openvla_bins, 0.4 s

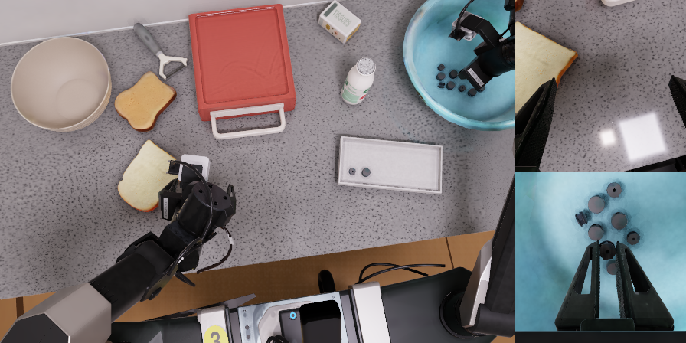R 423 -202 989, -18 4 98, 71 -68 16, 12. L -96 29 857, 7 -46 89, 99 11 -2, 94. Camera 987, 0 -22 -98

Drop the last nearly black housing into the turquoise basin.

112 140 105 127 129 132 63 128 128 128 128 128 128 255
